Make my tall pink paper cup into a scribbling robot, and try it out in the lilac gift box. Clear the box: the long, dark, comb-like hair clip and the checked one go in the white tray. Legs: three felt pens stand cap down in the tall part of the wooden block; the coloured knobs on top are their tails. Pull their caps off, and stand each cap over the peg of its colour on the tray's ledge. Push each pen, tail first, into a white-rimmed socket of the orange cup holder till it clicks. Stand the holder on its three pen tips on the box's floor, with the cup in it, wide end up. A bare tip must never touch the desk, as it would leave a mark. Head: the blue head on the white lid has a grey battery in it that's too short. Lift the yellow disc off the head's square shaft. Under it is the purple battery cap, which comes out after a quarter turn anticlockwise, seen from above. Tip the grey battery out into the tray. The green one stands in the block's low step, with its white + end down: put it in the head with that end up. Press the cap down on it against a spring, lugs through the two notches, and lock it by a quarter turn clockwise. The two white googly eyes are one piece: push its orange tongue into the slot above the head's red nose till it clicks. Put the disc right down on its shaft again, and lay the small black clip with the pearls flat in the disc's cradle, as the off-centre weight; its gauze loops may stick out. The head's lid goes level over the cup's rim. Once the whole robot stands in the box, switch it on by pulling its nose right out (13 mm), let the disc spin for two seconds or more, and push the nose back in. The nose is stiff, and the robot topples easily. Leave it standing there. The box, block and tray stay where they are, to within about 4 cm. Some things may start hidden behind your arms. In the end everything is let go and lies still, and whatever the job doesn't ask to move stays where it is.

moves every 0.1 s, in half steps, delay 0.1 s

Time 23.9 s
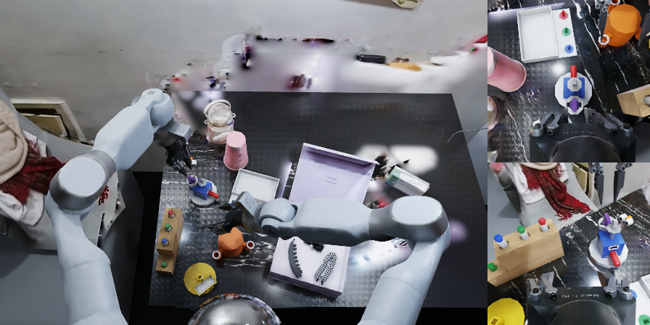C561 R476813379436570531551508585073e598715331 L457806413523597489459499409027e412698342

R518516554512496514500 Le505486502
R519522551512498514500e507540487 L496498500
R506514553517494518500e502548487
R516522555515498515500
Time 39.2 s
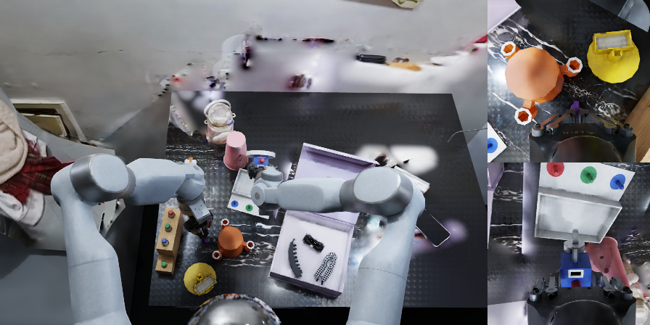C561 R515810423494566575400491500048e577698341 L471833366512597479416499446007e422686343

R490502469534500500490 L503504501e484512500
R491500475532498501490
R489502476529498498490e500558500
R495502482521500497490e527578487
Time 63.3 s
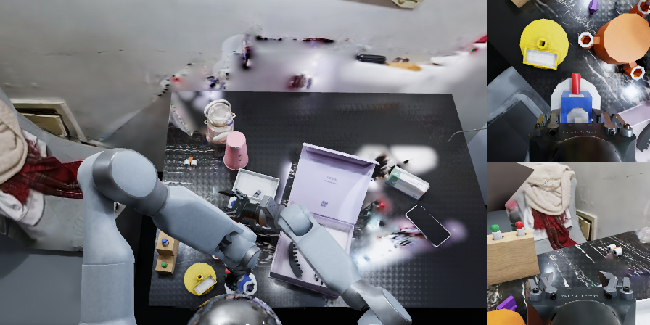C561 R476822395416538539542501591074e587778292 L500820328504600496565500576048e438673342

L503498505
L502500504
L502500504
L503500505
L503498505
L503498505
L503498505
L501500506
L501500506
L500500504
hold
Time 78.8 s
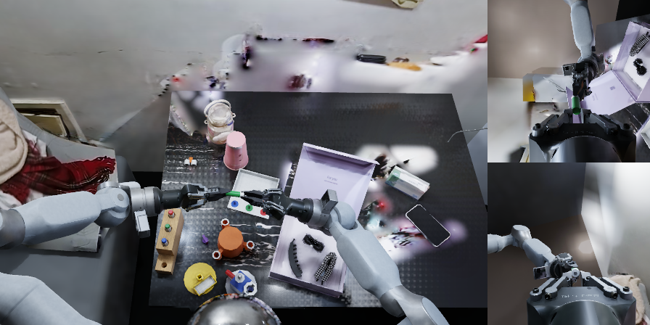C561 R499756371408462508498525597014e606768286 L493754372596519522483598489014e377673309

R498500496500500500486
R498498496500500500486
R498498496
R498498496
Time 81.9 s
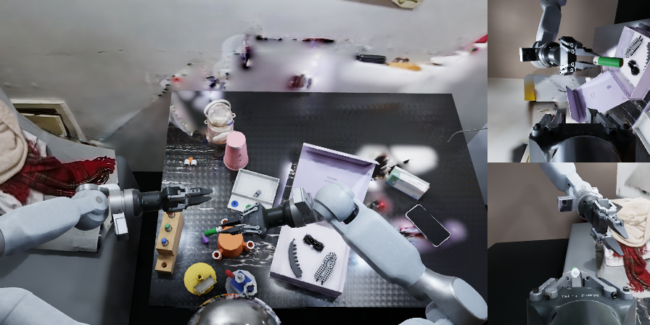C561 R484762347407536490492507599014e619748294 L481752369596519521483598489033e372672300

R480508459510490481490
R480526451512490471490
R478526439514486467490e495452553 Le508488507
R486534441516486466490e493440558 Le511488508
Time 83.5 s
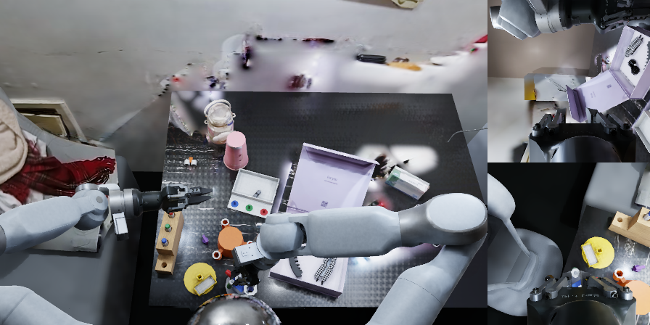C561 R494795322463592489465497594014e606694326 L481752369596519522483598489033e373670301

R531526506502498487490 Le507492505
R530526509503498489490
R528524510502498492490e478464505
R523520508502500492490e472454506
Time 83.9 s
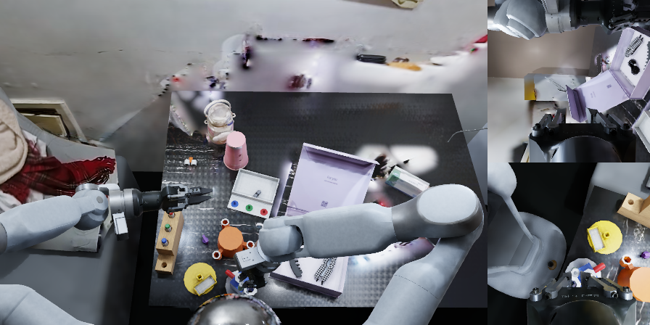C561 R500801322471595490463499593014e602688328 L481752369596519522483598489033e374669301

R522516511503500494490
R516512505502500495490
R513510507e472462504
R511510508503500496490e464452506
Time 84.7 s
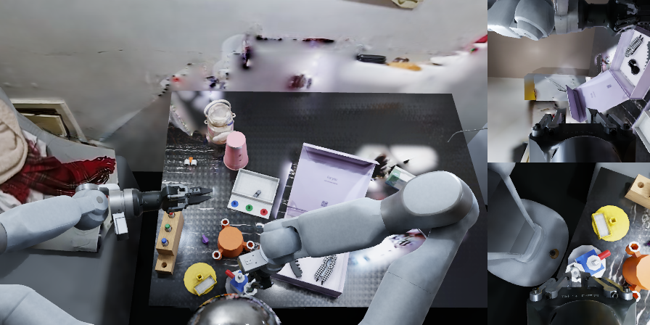C561 R506806323477597491461500592014e593677330 L481752369596519522483598489033e374669301

R505500509
R501500506
R500500504
R500500504
R497498504
R497498504
R499498503
R500498504
R499500503
R499500503
hold
R499498503501498497490
R501498502503496496490
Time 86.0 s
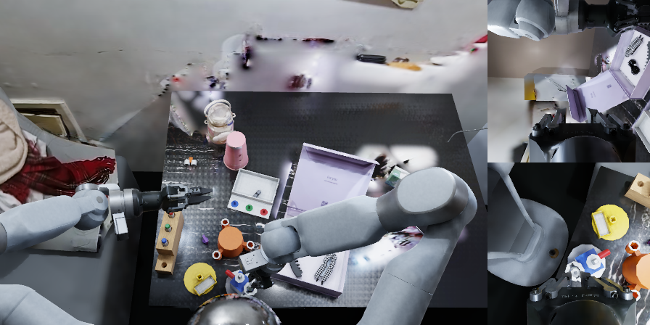C561 R507806323478597491461500592014e589672330 L481752369596519522483598489033e374669301

R499512503e461478508
R499528503e458486514
R505522502
R502520504
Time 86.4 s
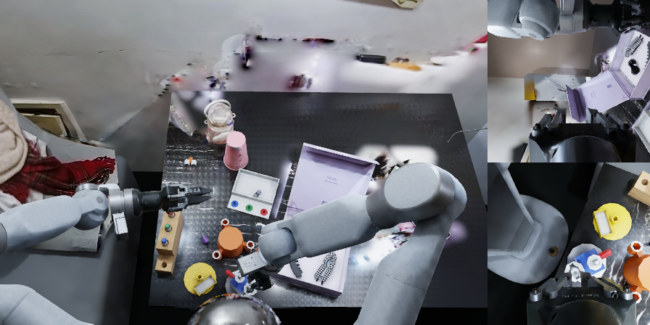C561 R507809323479598492459499591014e583670332 L481752369596519522483598489033e374669301

R499520503
R500522500e480504509
R500518500e479500507
R501516502
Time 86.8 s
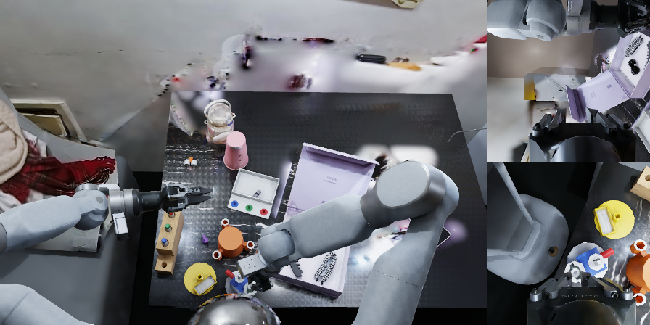C561 R506813323479597492459499591014e581672333 L481752369596519522483598489033e374669301

R502516504
R501516502
R499514503
R499508503
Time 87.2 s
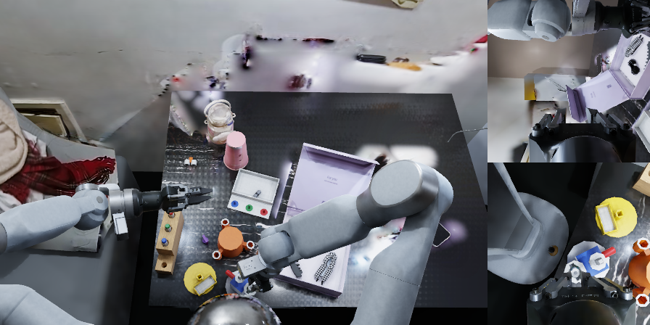C561 R507816323479598492460499592014e580673334 L481752369596519522483598489033e374669301

R499504503
hold
hold
R498500501500500500514
R498500501500500500512
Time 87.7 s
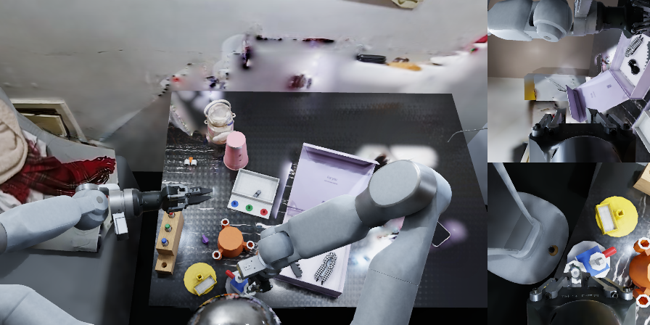C561 R506816323479598492460499592015e579674335 L481752369596519522483598489033e374669301

R500500500500500500510
hold
hold
hold
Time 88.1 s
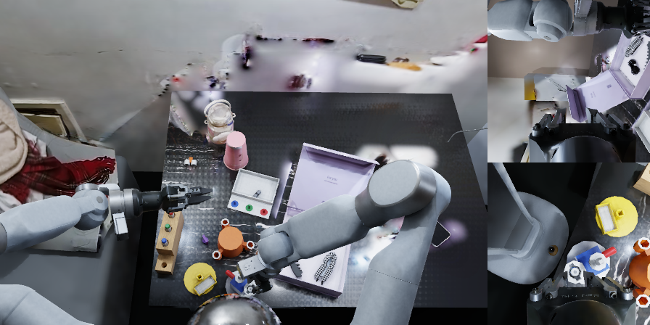C561 R506816323480598492460499591025e580673334 L481752369596519522483598489033e375668302

hold
R506472503 L497524499494498515500
R512442505 L495548498489496526500
R508444507 L499538494492498523500
R503458505503510510506 L498546492490498524500
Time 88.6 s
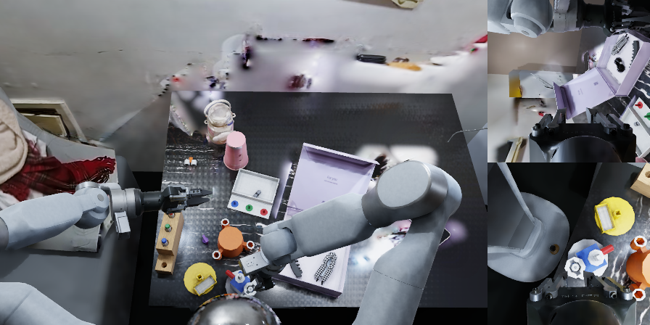C561 R508809324480598492460499591025e584669330 L480759370592532522471594484033e378664303

R504464500502518517506 L494560494488496532500e522474506
R504478495502524524512 L493566492487496534500e525474509
R501494493502528529509e577520462 L495562491489494534500
R503506489502530529513e577534465 L495564491487496534500
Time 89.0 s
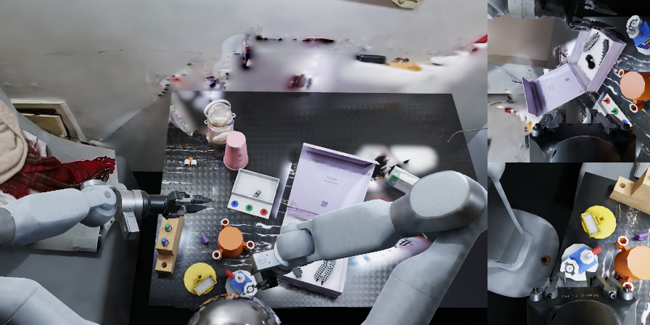C561 R508804326466594498473492596035e596668324 L478770370582552523453585475033e383659305

R506508485501528527509 L496564489485496535500
R503510485501528527514 L495566491488496536496e551480536
R502512487501528527509 L496568489487496534500e552488538
R501514486501528527513 L496568489484494534500
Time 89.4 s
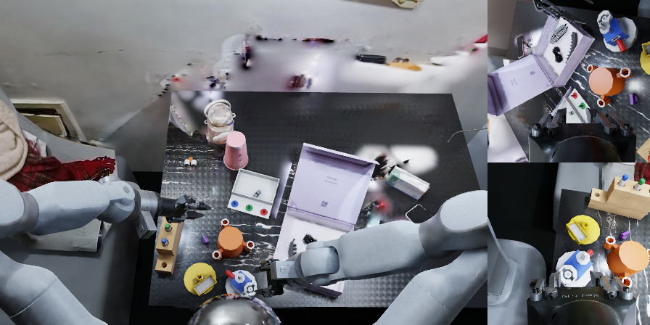C561 R508805325448585510495486599050e610677317 L476784369565573520435567465032e395653312

R502516487501530527509 L493568492485496535500
R502520487499530528514e559578454 L493566495488496536500
R502522487499530528510e552580453 L493566495488496536500
R504526491501530527512 L494566494487496534500e572520549
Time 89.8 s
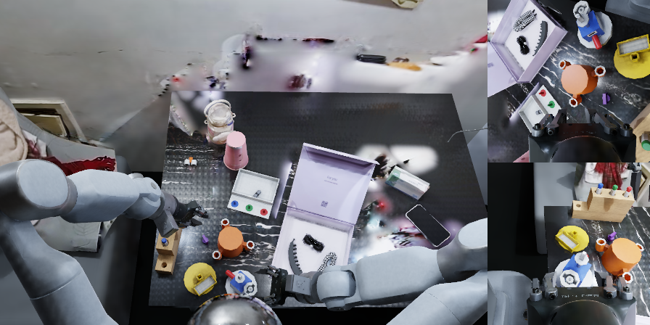C561 R508808324435572523518485597065e622691309 L474798368543589514422545456030e411651322

R505528493501530527507 L492568498487496534500e563532550
R507534492501530527500 L494566497487494534500
R507534492500526525500 L496560500488496532500
R507526492499516514500 L498538501493498520500e515542531
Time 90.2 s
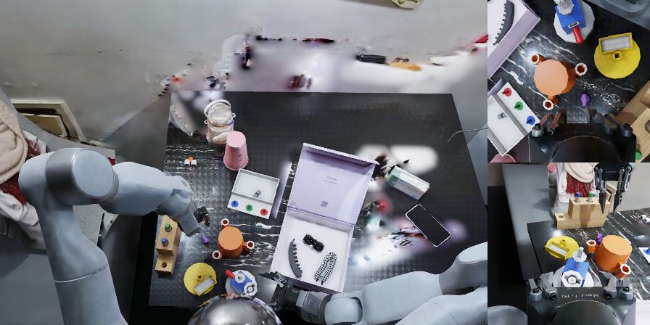C561 R508812323428557539540488591074e627706303 L472812366518598506416519449030e425656331

R505522497501514511500 L497532504495498516500e491546525
R501516502503516514500 L497534499493496517500
R503522496500514513500 L504532498492498515500
R501516497501510511500 L501524502495498512500e500540521
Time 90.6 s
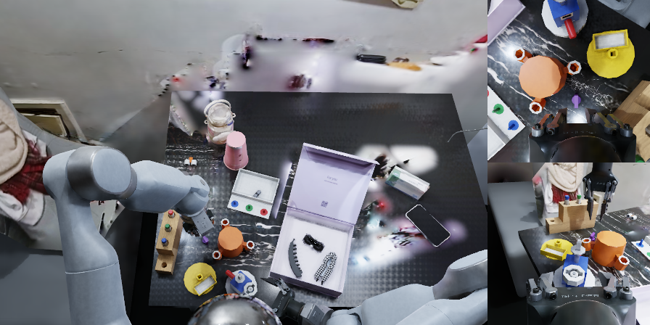C561 R509817322427549549552493585074e627716302 L471820366503600501415503447030e429665337

R500512500501506506500 L499518503498498508500e476540515
R500512500499508507500 L502510499
R501512502501510511500
R501516497501510511500
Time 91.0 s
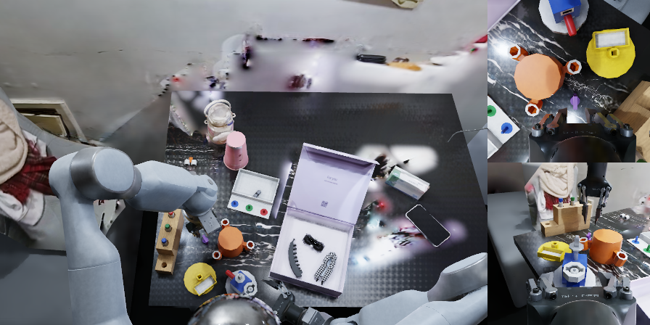C561 R509818322428544553557495582074e626722302 L471822366500600500416500446030e428670339

R502518499501512511500 Le470520503
R499518498501512511500e496546484 Le465524503
R499514498500506504500e502530483
R501506502
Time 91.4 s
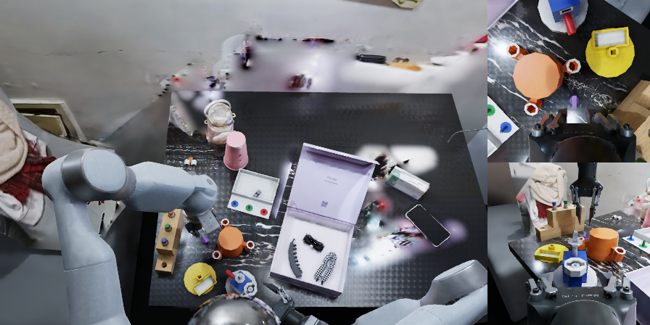C561 R509821322429539558563499578074e625729300 L471822366500600500416500446030e425672340

R503500505
hold
hold
R490508510500502500500 L500520500
R480514518 L500540500500502500500
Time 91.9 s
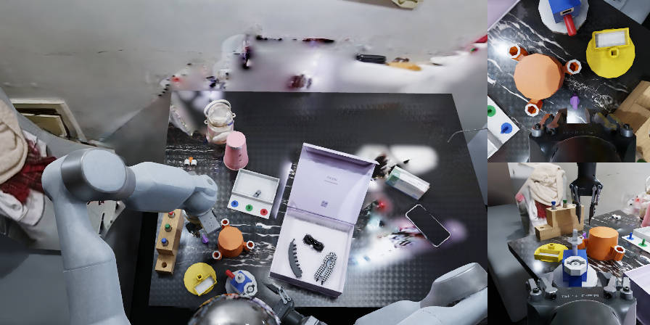C561 R509822322429539559564499577074e624731300 L471823366500600500416500446030e424674340

R469516522 L501540497
R472516524 L500526500e487536509
R474512523e485526506 L501518502e481532506
R480510518e490522499 L502516499
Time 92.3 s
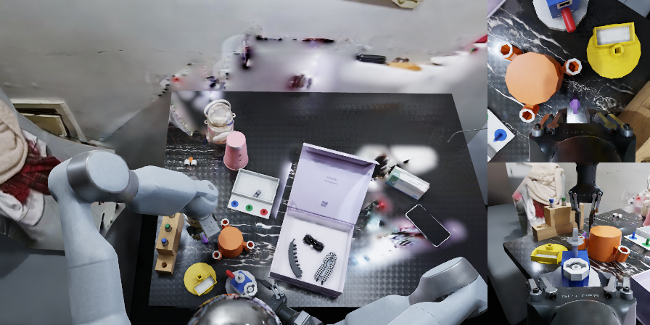C561 R504825326429539559564499577074e621735304 L471829366500600500415500447030e424678342

R483508514 L503512501
R486508512 L501510502
R488506511 L501508502e489518501
R490506510 L501508502e488520502
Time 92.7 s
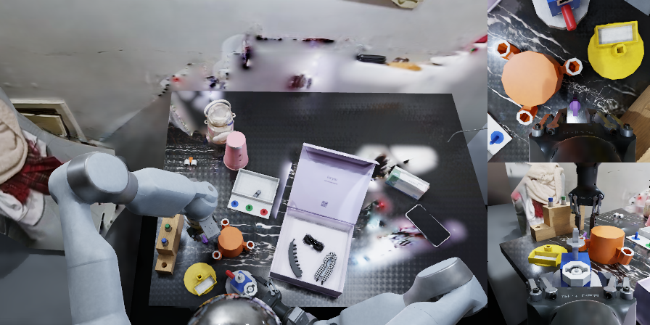C561 R501826329429539559564499577074e619737304 L471832366500600500415500447030e423682342

R489506508 L502508499
R489506508e495514498 L503508501
R491504505500502500460e497512495 L500506500500500500470
R497502504500502500460 L501502502500500500470
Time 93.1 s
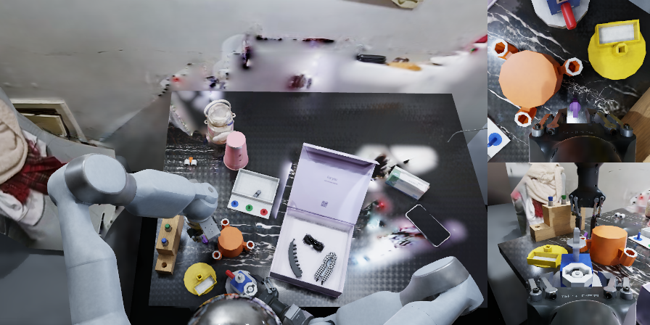C561 R499827330430539560564499577064e618739305 L471833366500600500415500447020e421684343

R500502500500500500460 L503500501500502500480
R498500501500500500460 L500500500500502500493
R499500503500500500460 L499500498500500500493
R499500503500500500460 L499500498500500500493
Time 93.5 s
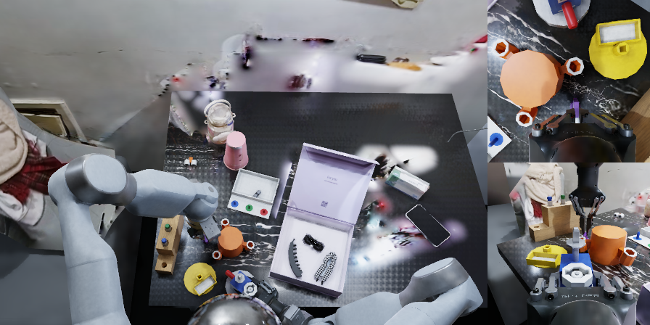C561 R499828330430539560564499576048e618739305 L471833367500600500415500447007e421683342

R500500500
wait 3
L499472498
L499442498
L504422498503510501493
L505422493503520501493
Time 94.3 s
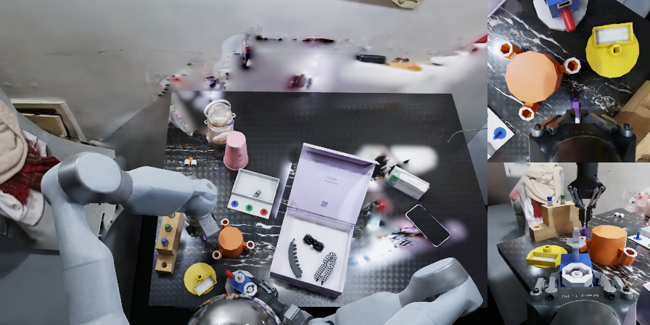C561 R499828330430539560564500576048e618739305 L470824366499600501414500449007e419677340

L509428484503530501494e474454473
L512432480504534500493e474460473
L525434470504536498494
L530434468502538499494
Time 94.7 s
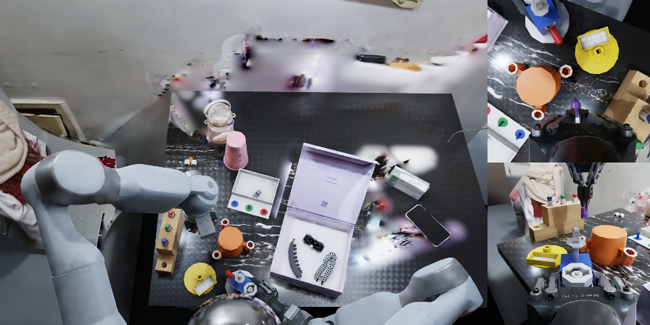C561 R499828330430539560564500576048e618739305 L473810363500600504405501470007e416667335

L534436463501538502494
L540440460503538501494
L546446455503538501494
L548450451501538502494
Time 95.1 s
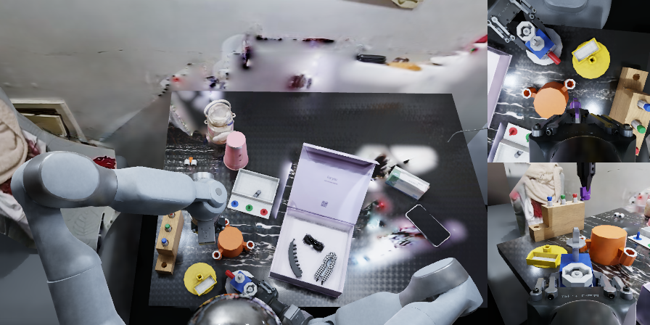C561 R499828330430539560564500576048e618739305 L479799356500600505400500493007e417660331

L550462450499538503494e512490498
L548472451499536503494e511502503
L534486463500522500494
L534496463500522500494
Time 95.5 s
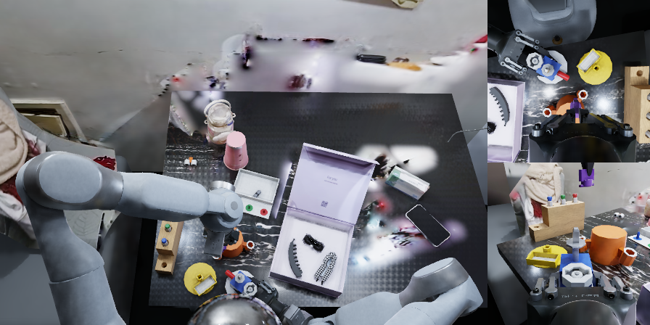C561 R499828330430539560564500576048e618739305 L489792346500600505402499519007e421657330

L544500455498530501494
L536500462498524501494e514520517
L533514464498522501494e510536527
L540528456496526500494
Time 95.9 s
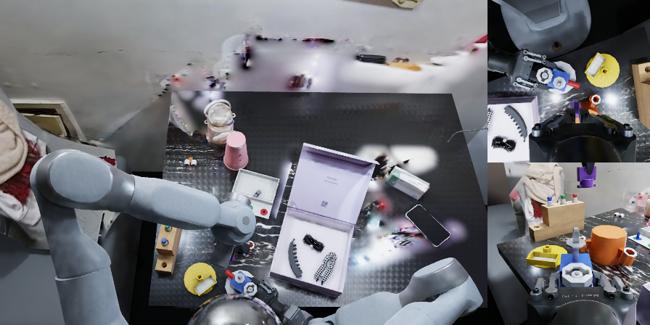C561 R499828330430539560564499576048e618739305 L495792339500600505406498534007e425658332

L533524457496524500494
L528532464497520499494
L530542463498522501494e520564537
L529546457496522502494e517578539
